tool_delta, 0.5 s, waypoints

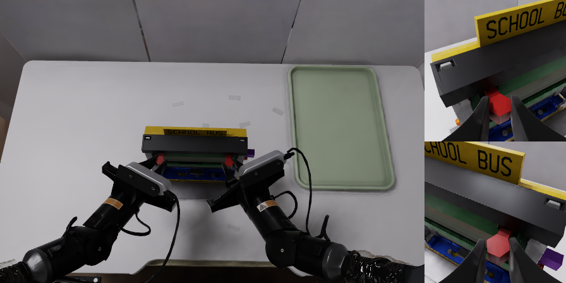R 45 726 237, -41 43 80, 89 -1 46, 18. L -106 726 239, 45 42 79, 87 -1 -49, 17. Camera 929, 1 93 37, 100 -1 0

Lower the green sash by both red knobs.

R507488501504499500482 L502511504498498502483
